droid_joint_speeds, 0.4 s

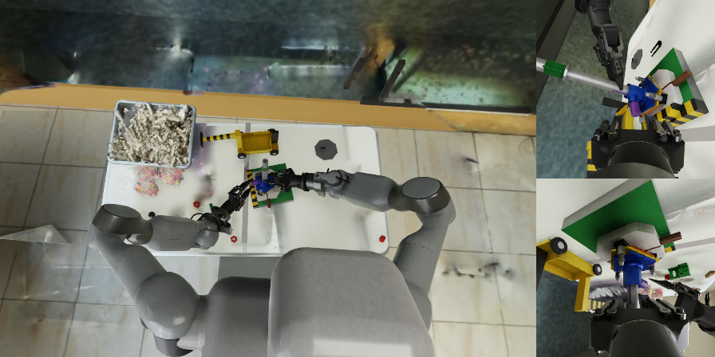R joints 10 60 -101 72 -106 -23 15, 487 60 138, 21 84 -50, -97 25 1, 22. L joints 9 -44 95 -87 -7 12 -47, 460 126 108, 78 -50 -37, -47 -9 -88, 42. Camera 70 47 1388, 32 0 -95, 5 -100 1

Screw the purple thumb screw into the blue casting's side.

[0.00, 0.00, 0.00, 0.01, 0.00, 0.00, -0.01, 1.00, -0.55, 0.22, -0.09, -0.17, -0.79, -0.46, 1.40, 0.52]
